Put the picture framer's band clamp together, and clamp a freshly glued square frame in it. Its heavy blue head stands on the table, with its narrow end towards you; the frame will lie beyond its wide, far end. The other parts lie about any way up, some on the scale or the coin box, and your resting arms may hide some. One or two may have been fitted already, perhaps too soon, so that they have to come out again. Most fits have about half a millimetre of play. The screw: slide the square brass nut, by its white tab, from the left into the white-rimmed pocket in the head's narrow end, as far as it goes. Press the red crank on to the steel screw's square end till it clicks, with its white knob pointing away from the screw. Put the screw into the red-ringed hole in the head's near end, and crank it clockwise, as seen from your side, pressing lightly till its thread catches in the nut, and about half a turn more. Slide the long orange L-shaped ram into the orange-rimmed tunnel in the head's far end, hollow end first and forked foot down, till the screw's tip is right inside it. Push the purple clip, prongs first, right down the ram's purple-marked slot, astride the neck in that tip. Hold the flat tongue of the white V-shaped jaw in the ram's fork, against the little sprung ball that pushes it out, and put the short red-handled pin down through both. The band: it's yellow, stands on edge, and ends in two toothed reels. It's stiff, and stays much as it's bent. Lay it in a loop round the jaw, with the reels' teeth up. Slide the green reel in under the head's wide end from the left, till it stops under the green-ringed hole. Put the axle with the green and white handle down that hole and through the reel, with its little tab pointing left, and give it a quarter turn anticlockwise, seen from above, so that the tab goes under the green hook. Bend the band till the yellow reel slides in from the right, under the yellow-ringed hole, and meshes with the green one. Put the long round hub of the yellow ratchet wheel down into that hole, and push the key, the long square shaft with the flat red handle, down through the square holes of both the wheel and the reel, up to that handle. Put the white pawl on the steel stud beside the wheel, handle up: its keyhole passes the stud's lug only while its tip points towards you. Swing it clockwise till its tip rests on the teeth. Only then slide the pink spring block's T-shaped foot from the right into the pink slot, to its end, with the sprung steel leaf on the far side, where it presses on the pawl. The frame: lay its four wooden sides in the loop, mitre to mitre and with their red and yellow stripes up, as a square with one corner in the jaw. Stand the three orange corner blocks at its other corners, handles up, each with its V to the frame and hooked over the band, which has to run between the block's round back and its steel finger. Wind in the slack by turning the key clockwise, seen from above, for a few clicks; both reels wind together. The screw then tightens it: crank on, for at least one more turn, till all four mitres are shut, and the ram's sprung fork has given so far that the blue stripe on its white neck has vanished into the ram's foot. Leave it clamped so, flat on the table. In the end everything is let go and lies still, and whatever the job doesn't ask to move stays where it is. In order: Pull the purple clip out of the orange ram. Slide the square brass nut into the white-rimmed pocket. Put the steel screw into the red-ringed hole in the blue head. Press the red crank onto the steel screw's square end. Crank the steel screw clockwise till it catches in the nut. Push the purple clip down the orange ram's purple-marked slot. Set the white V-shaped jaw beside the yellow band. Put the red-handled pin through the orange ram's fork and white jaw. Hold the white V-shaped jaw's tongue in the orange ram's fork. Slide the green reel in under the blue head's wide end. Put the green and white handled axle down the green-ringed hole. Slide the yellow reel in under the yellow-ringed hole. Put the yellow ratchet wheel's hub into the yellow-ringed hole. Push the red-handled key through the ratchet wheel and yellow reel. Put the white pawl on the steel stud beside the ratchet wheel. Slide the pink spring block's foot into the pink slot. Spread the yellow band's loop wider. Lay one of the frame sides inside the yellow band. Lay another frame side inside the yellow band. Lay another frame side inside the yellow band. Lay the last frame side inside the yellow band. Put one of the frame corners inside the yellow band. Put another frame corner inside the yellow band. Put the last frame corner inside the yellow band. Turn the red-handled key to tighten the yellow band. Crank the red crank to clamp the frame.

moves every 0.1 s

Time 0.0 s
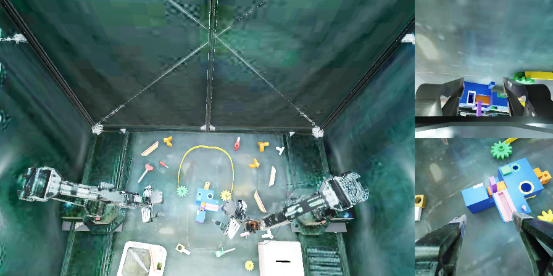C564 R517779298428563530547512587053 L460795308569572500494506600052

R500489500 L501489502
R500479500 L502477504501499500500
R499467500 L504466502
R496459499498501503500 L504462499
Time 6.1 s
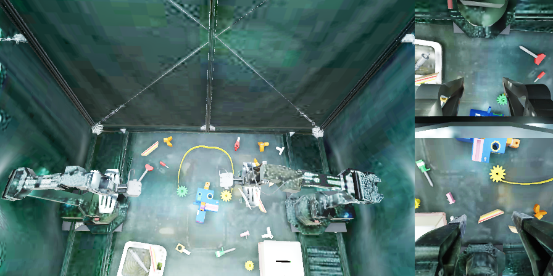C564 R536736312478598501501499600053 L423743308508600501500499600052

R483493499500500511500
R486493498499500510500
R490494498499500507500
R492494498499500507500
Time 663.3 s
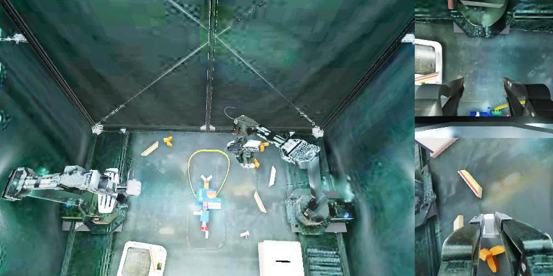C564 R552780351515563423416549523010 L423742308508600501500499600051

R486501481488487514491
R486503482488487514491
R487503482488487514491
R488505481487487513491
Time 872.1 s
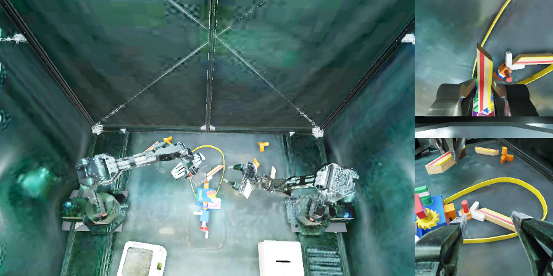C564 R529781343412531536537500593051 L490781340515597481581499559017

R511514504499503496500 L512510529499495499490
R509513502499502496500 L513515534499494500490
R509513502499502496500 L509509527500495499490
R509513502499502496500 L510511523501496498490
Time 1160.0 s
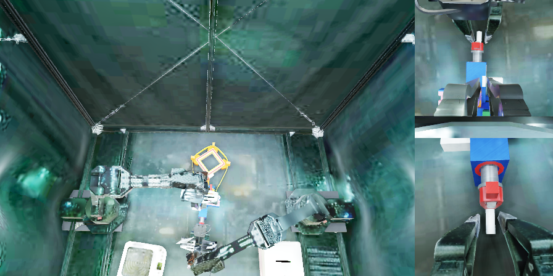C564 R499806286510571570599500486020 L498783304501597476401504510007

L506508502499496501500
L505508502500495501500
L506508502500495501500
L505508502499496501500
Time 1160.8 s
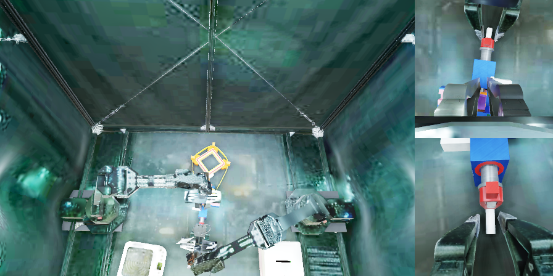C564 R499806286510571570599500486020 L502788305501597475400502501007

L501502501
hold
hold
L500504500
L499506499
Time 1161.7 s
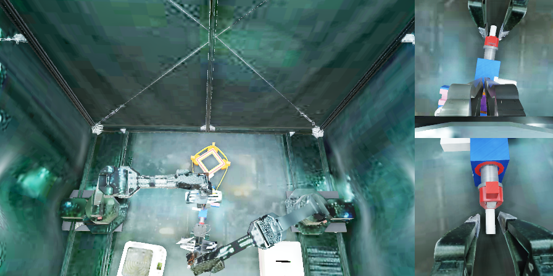C564 R499806286510571570599500486020 L503790305503597475400503499000

L495510496
L495509496
L496509497
L496511496
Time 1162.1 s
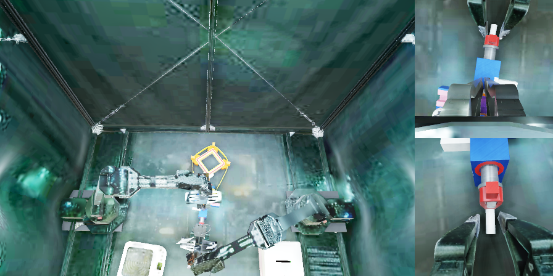C564 R499806286510571570599500486020 L503792305503597475400503499000

L495510496
L495507496
L495504496
L496504496
L496504496
L496504496
L496504496
L496504496
L496504496
L496504497
L496503497
L496503497
L497503497
L496503497
L496503497
L496503497
L496503497
L496503497
L496503497
L497503497
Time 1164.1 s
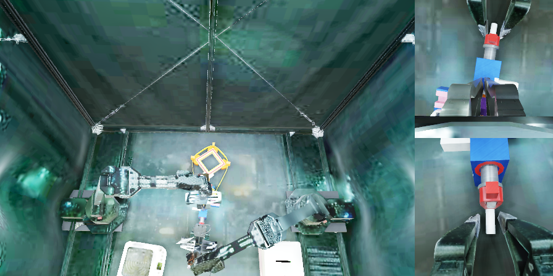C564 R499806286510571570599500486020 L503793305503597475400503499000

R500500499500500500480 L497505497
R501500499500500500480 L497506498
R500500500500500500491 L498508498
R500500500500500500491 L498509499
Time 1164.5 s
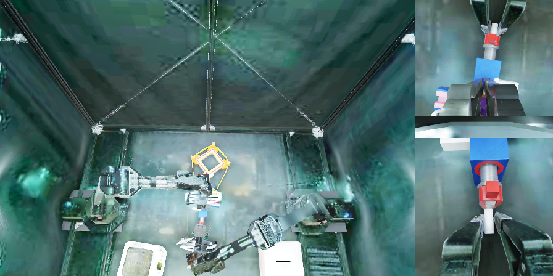C564 R499806285510571570599500487010 L503793305503597475400503499000

R500500500500500500491 L498508498
L498509498
L497509498
L497509498
L497509498
L497509498
L497509498
L497509498
L497509498
L497509498
L497509498
L497509498
L497509498
L497509498
L497509498
L497509498
L497509498
R497500500 L497509498
R493500500 L497509498
R489498501 L497509498
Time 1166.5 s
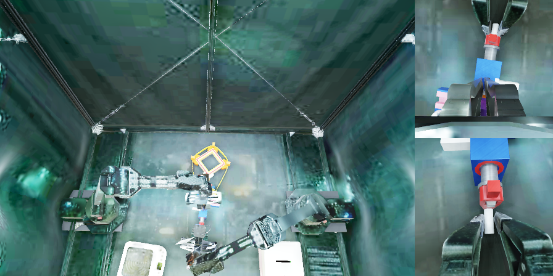C564 R499806285511570570599498486010 L503793305504597475400503499000

R486496502 L497509498
R488496501 L497509498
R487493501499499503491 L497509498
R485491502499499503491 L497509498
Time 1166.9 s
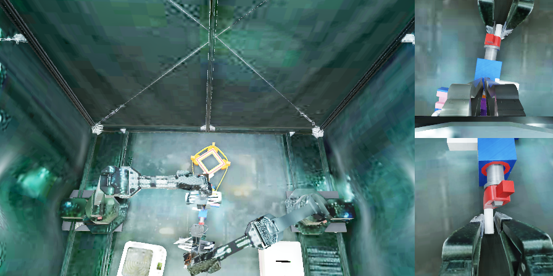C564 R497805286513570570599497486010 L503793305504597475400503499000

R484487502499499503491 L497509498
R485485502499499504491 L497509498
R487485502499499504491 L497509498
R489487501500499504491 L497509498
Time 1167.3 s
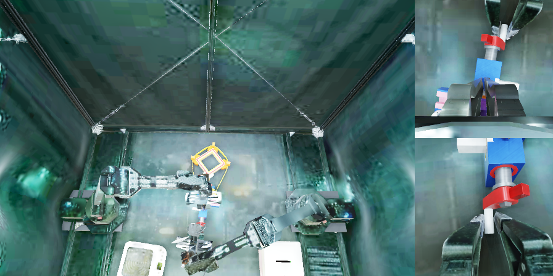C564 R495804286513570570599496486010 L503793305504597475400503499000

R491489502500499504491 L497509498
R492489501500499504491 L497509498
R492489501500499504491 L497509498
R492489501500499504491 L497509498
R492489501500499504491 L497509498
R492489501500499504491 L497509498
R492489501500499504491 L497509498
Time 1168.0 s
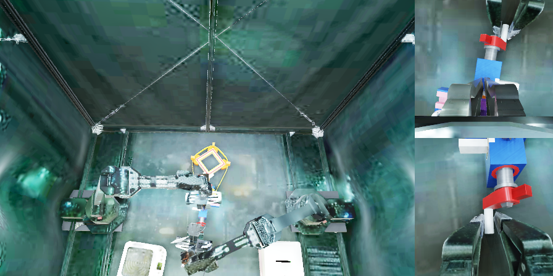C564 R495804286513570570599496486010 L503793305504597475400503499000

R492489501500499504491 L497509498
R493489501500499504491 L497509498
R494491501500500503491 L497509498
R496492500 L497509498
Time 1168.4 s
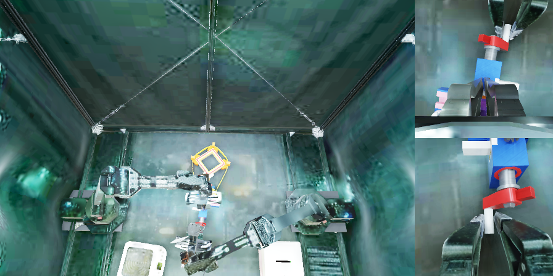C564 R494803286511570570599498487010 L503793305504597475400503499000

R496493500 L497509498
R497494500 L497509498
R498494500 L497509498
R498495500 L497509498
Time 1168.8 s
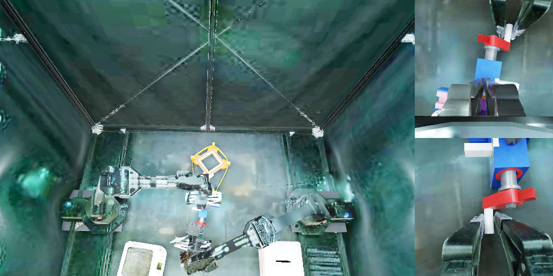C564 R494803287511571570599498486010 L503793305504597475400503499000

R499495500 L497509498
R498495500 L497509498
R499495500 L497509498
R498495500 L497509498
R499495500 L497509498
R498495500 L497509498
R499495500 L497509498
R498495500 L497509498
R499495500 L497509498
R498495500 L497509498
R499495500 L497509498
R498495500 L497509498
R499495500 L497509498
R498495500 L497509498
R499495500 L497509498
R498496500 L497509498
R497496499 L497509498
R496492500 L497509498
R496490500 L497509498
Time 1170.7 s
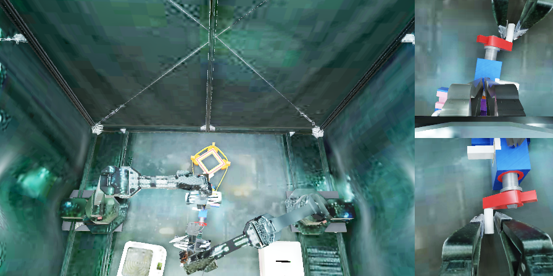C564 R493801287510571570599499486010 L503793305504597475400503499000

R498488499 L497509498
R498487500 L497509498
R501485499 L497509498
R502484499 L497509498
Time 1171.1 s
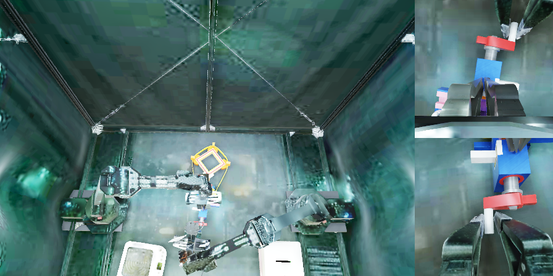C564 R492800287510571570599499487010 L503793305504597475400503499000

R504482500 L497509498
R507479499 L497509498
R509478499 L497509498
R511479499 L497509498
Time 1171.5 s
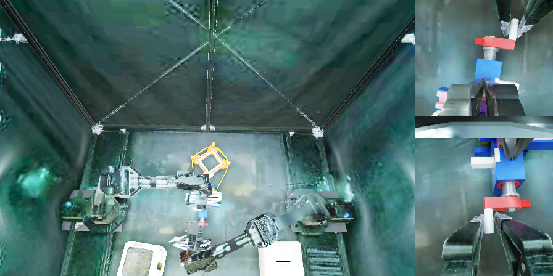C564 R493796287509571570599499488010 L503793305504597475400504499000

R513484499 L497509498
R513487499 L497509498
R513491499 L497508498
R510493499 L496508498
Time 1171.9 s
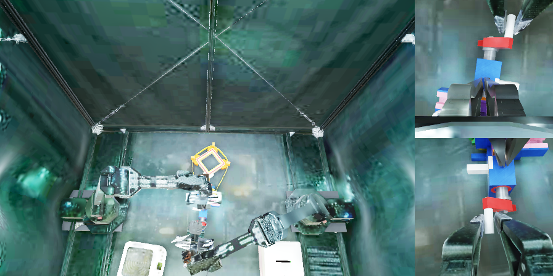C564 R495793287508571570599500489010 L503793305504597475400504499000

R508496499 L496508498
R507497499 L496509498
R507497499 L496509498
R507497499 L496509498
R507497499 L496509498
R507497499 L496509498
R507498499 L496509498
R507498499 L496509498
R507497499 L496509498
R507497499 L496509498
R507497499 L496509498
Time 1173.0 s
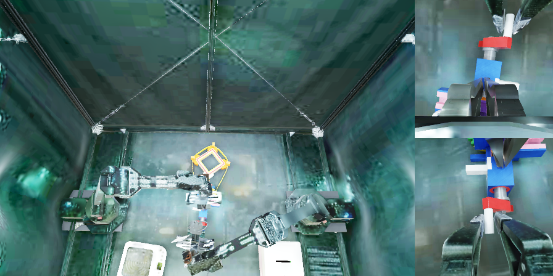C564 R495793287508571570599500489010 L503793305504597475400504499000

R506498499 L496509498
R506498499 L496509498
R505499500 L496509498
R509498500 L496509498
R513497500 L496509498
R516497500 L496509499
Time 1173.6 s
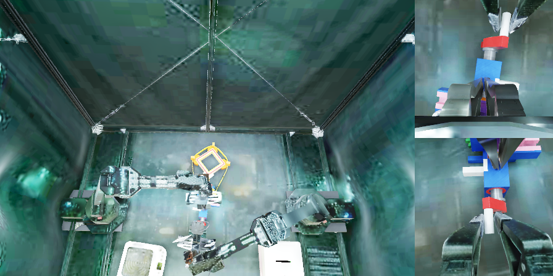C564 R497791287508571570599501488010 L503793305504597475400504499000

R517499499 L496509499
R517503499 L496509499
R516504499 L496509499
R516507499 L496509499
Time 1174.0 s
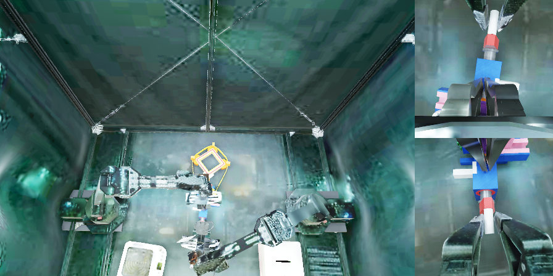C564 R501791286508571570599501488010 L503793305504597475400504499000

R516509499 L496509499
R516512499 L496509499
R515513499 L496509499
R512512499 L496509499
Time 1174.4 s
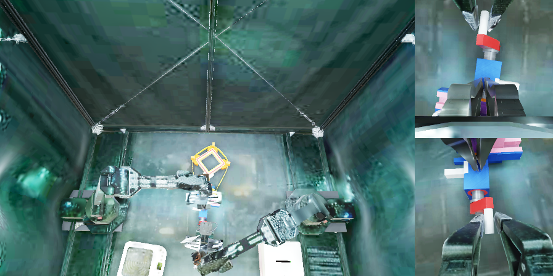C564 R504792286507571571599502488010 L503793305504597475400504499000

R511514500500501497491 L496509499
R511516500500501497491 L496509499
R510517500500501497491 L496509499
R509517500499500497491 L496509499
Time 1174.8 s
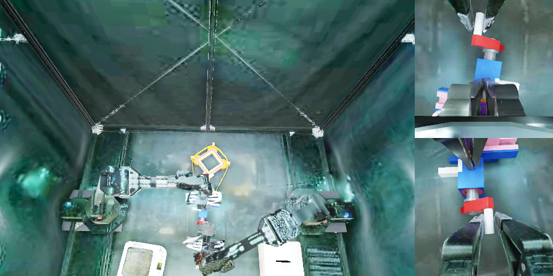C564 R506793286507570571599502488010 L503793305504597475400504499000

R508519500499500497491 L496509499
R507520501500501497491 L496509499
R506518500500501497491 L496509499
R505517501500500496491 L496509499
